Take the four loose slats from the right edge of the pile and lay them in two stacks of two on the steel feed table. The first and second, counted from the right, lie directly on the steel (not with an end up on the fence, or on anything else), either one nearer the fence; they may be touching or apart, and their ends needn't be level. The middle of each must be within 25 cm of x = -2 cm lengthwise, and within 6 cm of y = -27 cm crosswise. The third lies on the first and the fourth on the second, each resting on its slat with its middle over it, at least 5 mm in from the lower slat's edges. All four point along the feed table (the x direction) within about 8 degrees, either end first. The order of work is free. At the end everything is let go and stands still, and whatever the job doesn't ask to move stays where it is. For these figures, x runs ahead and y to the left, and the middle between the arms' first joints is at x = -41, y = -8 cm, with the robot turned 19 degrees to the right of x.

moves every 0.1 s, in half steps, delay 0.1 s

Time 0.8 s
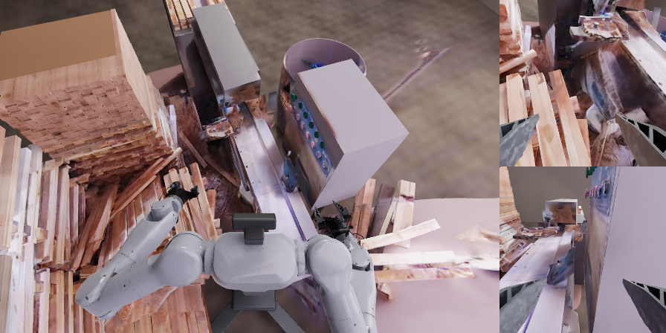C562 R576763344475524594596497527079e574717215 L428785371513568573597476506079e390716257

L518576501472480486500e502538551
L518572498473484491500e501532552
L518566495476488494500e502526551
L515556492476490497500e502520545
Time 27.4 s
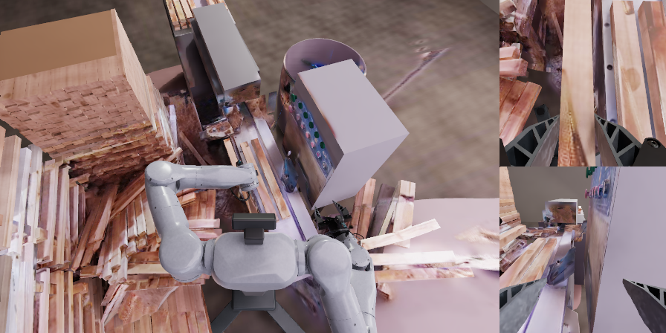C562 R576763344475524594596497527079e574717215 L487783382485590541594500533032e423700341

L503494503
L503494503
L501496501
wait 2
L514500505
L527500509
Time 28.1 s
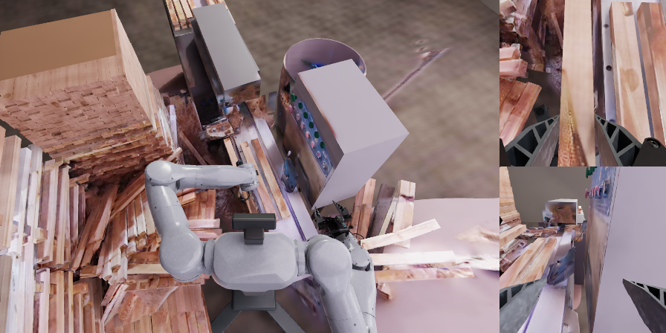C562 R576763344475524594596497527079e574717215 L488783383485590542594500533032e426700342

L559502518
L582504526e586490530
L605504533e609490529
L610500543
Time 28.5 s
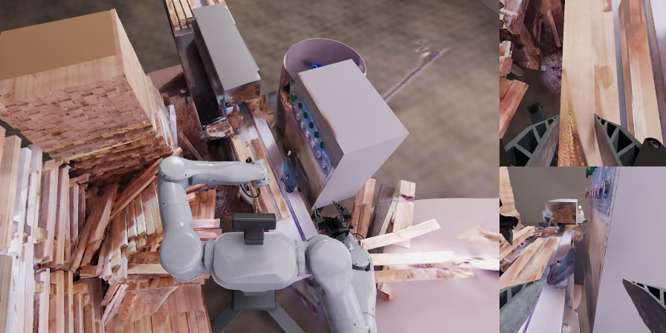C562 R576763344475524594596497527079e574717215 L503783388485590541594500534032e439700346

L609510537
L605518530
L563536517
L526550504e541516494
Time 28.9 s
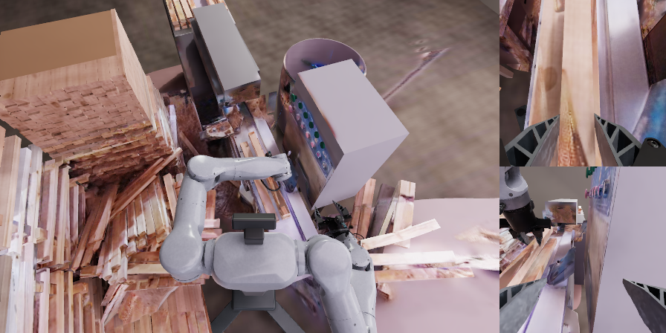C562 R576763344475524594596497527079e574717215 L523786394486590542594499533032e458702347

L499546499e518508498
L496528499
L497514500
L499508499
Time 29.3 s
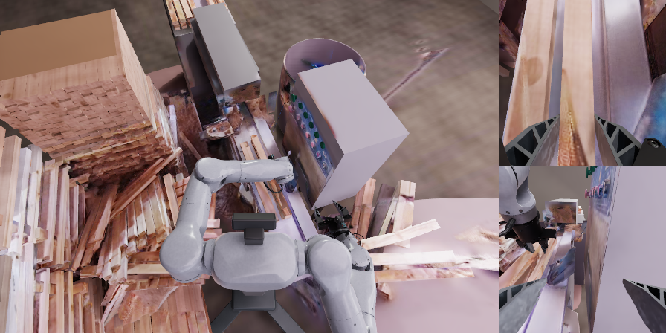C562 R576763344475524594596497527079e574717215 L523792394485590542594500533032e462704347

hold
hold
hold
L500502500499502501516
L500500500500502500516
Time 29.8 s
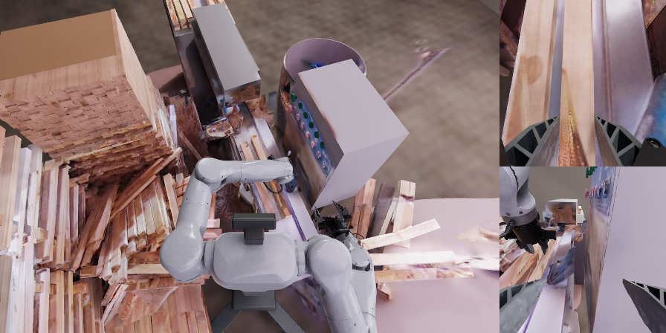C562 R576763344475524594596497527079e574717215 L523793394485590541594500533033e462705347

L500500500500500500513
hold
hold
hold
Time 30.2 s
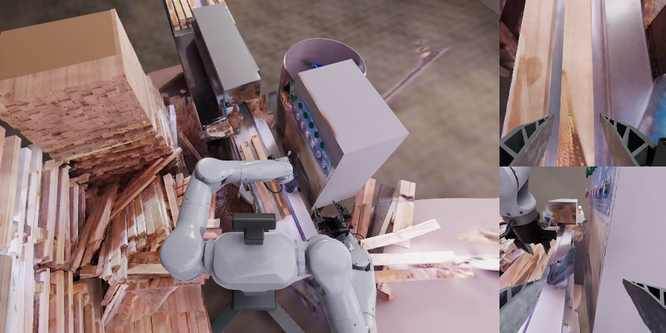C562 R576763344475524594596497527079e574717215 L523792394485590542594500533046e462704347

hold
L500486497
L500472497
L501446499
L500426497
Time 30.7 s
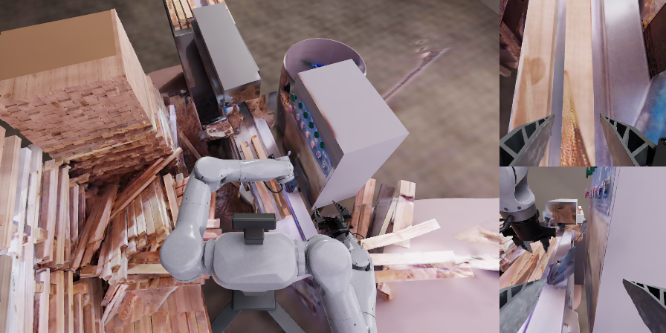C562 R576763344475524594596497527079e574717215 L522788393485590541595501533046e459701347

L460436488501500496500
L418456477501500493500
L378484468500498492500
L365498464501498490500e354472476
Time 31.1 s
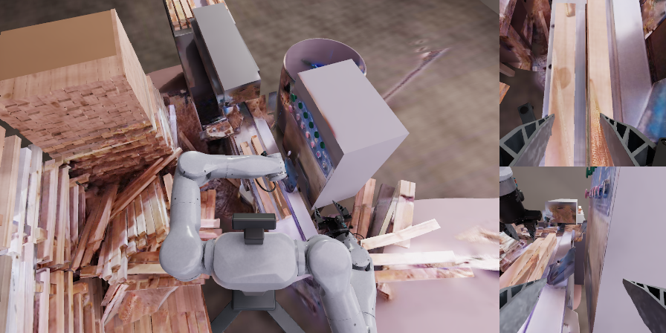C562 R576763344475524594596497527079e574717215 L509778389489590541595497532046e442695346

L355510460500496492500e352478458
L354510462501496493500
L358518460501496493500
L359524459500498492500
